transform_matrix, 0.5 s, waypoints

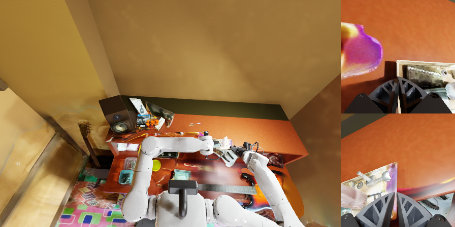R 402 -389 288, 72 13 -68, -17 -92 -36, 4. L 441 -224 284, 51 -31 -80, -5 -94 34, 5. Camera -86 56 1251, 63 1 -78, 4 -100 2
right matrix: 0.673 -0.175 0.719 0.402 -0.380 -0.915 0.133 -0.389 0.635 -0.363 -0.682 0.288; gripper: 0.004
left matrix: 0.862 -0.047 0.505 0.441 0.133 -0.940 -0.314 -0.224 0.490 0.338 -0.804 0.284; gripper: 0.005

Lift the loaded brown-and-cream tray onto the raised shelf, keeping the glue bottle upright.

right matrix: 0.673 -0.174 0.719 0.420 -0.381 -0.915 0.135 -0.388 0.634 -0.364 -0.682 0.286; gripper: 0.000
left matrix: 0.858 -0.049 0.511 0.460 0.137 -0.937 -0.320 -0.225 0.494 0.345 -0.798 0.284; gripper: 0.000
